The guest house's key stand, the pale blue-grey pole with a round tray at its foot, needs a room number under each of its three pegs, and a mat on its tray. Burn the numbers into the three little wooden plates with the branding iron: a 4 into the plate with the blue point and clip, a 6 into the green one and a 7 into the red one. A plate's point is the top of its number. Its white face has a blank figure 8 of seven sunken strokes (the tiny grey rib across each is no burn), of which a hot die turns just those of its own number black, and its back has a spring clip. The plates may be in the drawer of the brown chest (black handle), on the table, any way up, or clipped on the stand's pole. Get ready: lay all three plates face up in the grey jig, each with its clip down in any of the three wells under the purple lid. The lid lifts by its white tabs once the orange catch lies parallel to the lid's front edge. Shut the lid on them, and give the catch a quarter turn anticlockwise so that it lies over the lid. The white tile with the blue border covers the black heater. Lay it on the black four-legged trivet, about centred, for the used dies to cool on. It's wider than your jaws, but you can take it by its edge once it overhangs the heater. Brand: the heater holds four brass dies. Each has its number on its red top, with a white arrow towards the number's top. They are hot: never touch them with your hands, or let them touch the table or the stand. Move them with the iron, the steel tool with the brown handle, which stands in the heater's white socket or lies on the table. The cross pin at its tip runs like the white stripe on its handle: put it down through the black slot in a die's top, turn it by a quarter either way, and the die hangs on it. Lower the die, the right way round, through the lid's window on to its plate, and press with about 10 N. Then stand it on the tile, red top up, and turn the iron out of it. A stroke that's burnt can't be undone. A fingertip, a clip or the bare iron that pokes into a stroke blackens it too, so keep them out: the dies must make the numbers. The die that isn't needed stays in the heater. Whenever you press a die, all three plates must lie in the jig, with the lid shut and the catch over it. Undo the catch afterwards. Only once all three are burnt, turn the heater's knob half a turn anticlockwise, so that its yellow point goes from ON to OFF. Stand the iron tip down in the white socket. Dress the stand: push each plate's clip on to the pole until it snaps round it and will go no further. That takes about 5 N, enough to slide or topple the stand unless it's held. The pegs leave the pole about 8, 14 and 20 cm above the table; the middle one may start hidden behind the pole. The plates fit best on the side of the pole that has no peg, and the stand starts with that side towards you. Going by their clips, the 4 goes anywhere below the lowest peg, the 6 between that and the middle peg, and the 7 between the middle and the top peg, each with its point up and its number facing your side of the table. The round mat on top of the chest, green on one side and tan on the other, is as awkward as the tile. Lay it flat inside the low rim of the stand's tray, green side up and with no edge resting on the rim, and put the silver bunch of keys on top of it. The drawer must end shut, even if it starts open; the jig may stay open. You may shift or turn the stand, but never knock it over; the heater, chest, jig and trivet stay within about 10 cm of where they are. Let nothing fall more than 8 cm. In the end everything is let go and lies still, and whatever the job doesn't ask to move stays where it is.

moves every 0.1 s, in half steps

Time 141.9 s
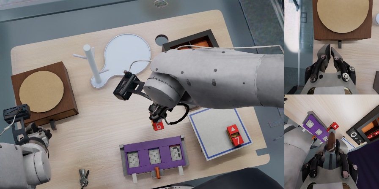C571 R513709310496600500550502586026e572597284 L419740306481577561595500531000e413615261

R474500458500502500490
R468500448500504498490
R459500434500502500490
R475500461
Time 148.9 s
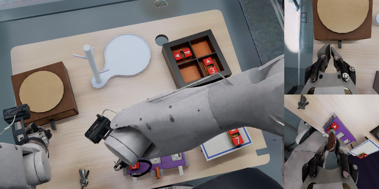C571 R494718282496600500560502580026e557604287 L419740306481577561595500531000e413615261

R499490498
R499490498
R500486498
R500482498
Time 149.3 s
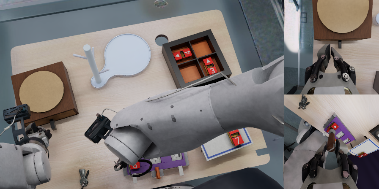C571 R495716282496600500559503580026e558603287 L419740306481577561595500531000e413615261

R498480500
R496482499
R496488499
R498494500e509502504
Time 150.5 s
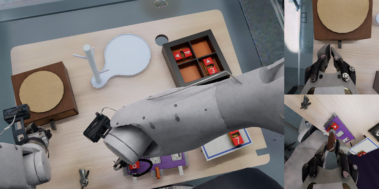C571 R495713282496600499559503580026e561602286 L419740306481577561595500531000e413615261

R500470500
R522466512501492502490
R544468523501482502490
R562484530502480499490
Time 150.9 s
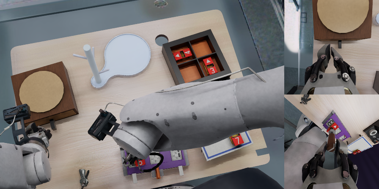C571 R500707284495600499552503585026e568598285 L419740306481577561595500531000e413615261

R568496534502478499490e563498506
R568502532500478498490e566506509
R567504529498480500490
R569504528499478498490
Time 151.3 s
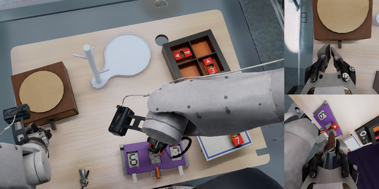C571 R511707290495600499538502593026e579598285 L419740306481577561595500531000e413615261

R569502530499478498490
R568502532500478500490
R570502532500480500490e569516497
R569502530499480498490e569520497
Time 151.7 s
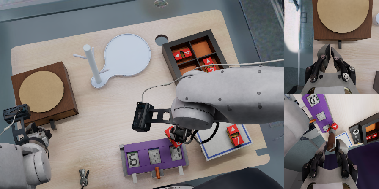C571 R527707298497600499519502598026e593600284 L419740306481577561595500531000e413615261

R565502527498480500490
R565502527500478500490
R567502529500478500490
R567502529498478500490
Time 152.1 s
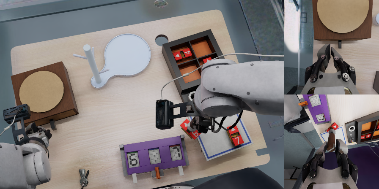C571 R540707303497600498501502600026e605603281 L419740306481577561595500531000e413615261

R569502530498480500490e566532486
R566500531500480500490e566538486
R562502530500480502490
R564502531500478500490
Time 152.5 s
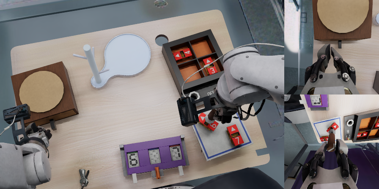C571 R552707309498600497486502599026e616609278 L419740306481577561595500531000e413615261

R563502528498480500490
R539500518498490500490
R531502516500494500490
R533504517500488500490e529530491
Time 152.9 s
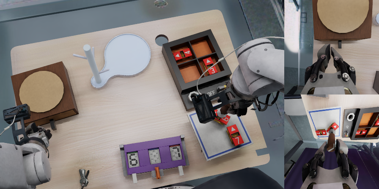C571 R562708314499600497473503596026e623614275 L419740306481577561595500531000e413615261

R533504515500490502490e531532491
R524504512500492502490
R515502508
R513506505500496500490
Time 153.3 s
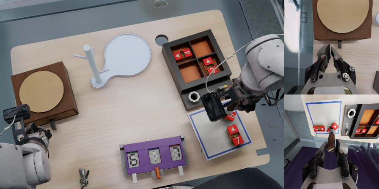C571 R566708316498600497469502595026e627618274 L419740306481577561595500531000e413615261

R512510503
R510512502498498500490
R508510502
R504512501
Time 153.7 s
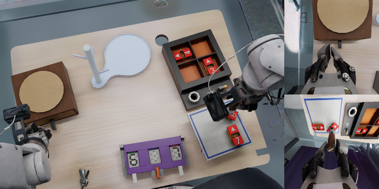C571 R568710317499600497467503594026e628620274 L419740306481577561595500531000e413615261

R502514500
R500512498
R500506498
hold
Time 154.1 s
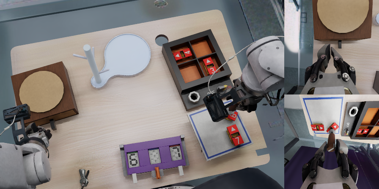C571 R569712317499600496467503594026e628620275 L419740306481577561595500531000e413615261

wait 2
R500502500500482500490
R500502500500466500490
R496500499500462502490
R496500499500462502490
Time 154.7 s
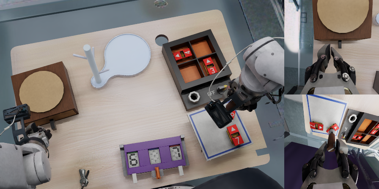C571 R567712317497600497446501584026e626618275 L419740306481577561595500531000e413615261

R510498501499462496490
R515498500500462494490e442428493
R511498499499464496490
R506500500500464498490
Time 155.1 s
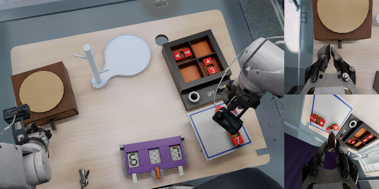C571 R568712317500600497424502565026e616605274 L419740306481577561595500531000e413615261

R502500499500464500490
R500500498498464500490e490490499
R499500498498464500490e482484499
R502500500500462498490
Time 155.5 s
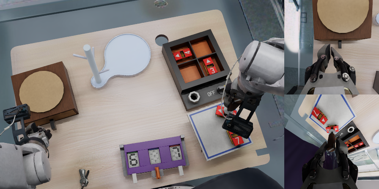C571 R568712317501600496410502544026e615604275 L419740306481577561595500531000e413615261

R502498499500462500490
R502498499498464500490e462466494
R502500499500464498490e454462494
R508500502501464496490
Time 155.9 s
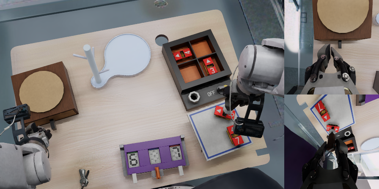C571 R568712317502600497402502517026e609599274 L419740306481577561595500531000e413615261

R505500497499464498490
R504500499500462498490
R504500501500462498490
R502500499500464500490
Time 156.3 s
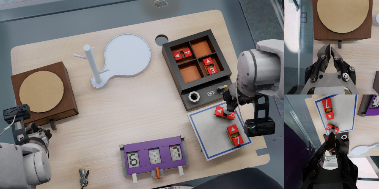C571 R568712317503600498401503485026e606597274 L419740306481577561595500531000e413615261

R502498499500464500490
R502498499499464498490
R502500500500480498490
hold
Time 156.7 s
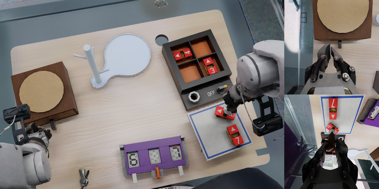C571 R568712317504600499406503466026e605596273 L419740306481577561595500531000e413615261

hold
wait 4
R502500500498496500490
R500500502496492499490
R498500501496488499490
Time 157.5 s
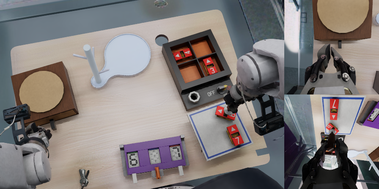C571 R568712317504600497407503463026e605596273 L419740306481577561595500531000e413615261

R495498503497482497490
R495490503496488499490
R498484501
R498484501
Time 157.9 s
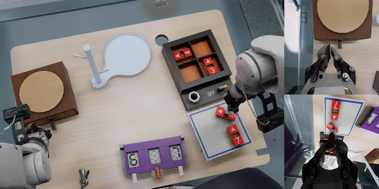C571 R568710317505600496410503456026e604595273 L419740306481577561595500531000e413615261

R498484501
R499474498
R499464496
R495466505502496500490
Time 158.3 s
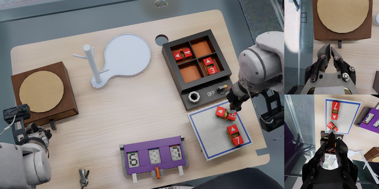C571 R568705316505600496410502456026e604594271 L419740306481577561595500531000e413615261

R490470516500494500490
R478488540500486500490
R466504560502480500490
R464514561500480500490
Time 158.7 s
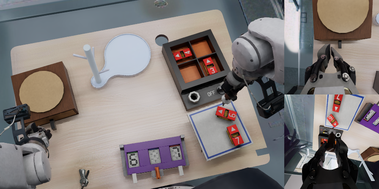C571 R564703325505600496415503447026e600595275 L419740306481577561595500531000e413615261

R464514561500480500490
R463514563500480500490
R463512563500480500490
R463514563500480500490
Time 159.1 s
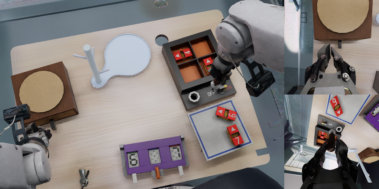C571 R557706337506600497424503435026e592600284 L419740306481577561595500531000e413615261

R463514563500480500490
R464514561500480500490
R461514562500480500490
R461514564500480500490
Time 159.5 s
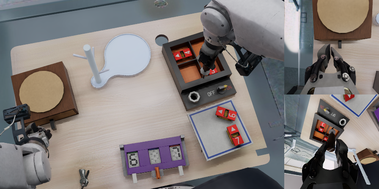C571 R551708348506600498433503426026e584606291 L419740306481577561595500531000e413615261

R463514563500482500490e467552539
R463514563500482500490e466556537
R459516562500480502490
R462514560501480502490
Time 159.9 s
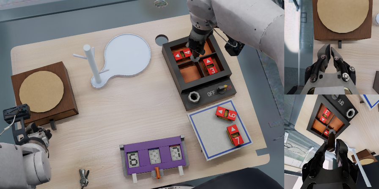C571 R543711363507600499447503416026e576618299 L419740306481577561595500531000e413615261

R476510537502490500490
R480510530500492500490
R480512530498490500490
R479512532500490500490
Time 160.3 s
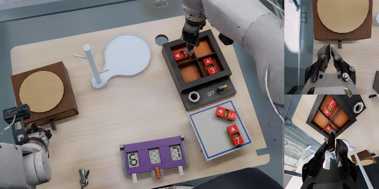C571 R540713369507600499452503412026e570625302 L419740306481577561595500531000e413615261

R481510526500492502490
R484508521500494502490
R488508514
R490510506
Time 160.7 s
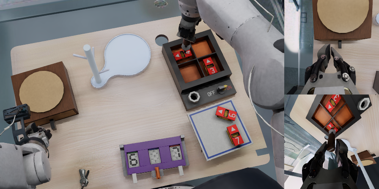C571 R538714373507600500456503410026e565632303 L419740306481577561595500531000e413615261

R493512502
R494514500500498500490
R494516500
R496514501
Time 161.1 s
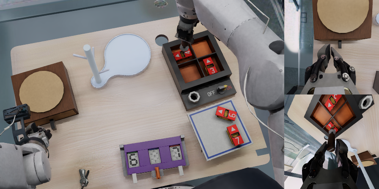C571 R537717374507600500457503410026e564634304 L419740306481577561595500531000e413615261

R500508502
hold
hold
hold
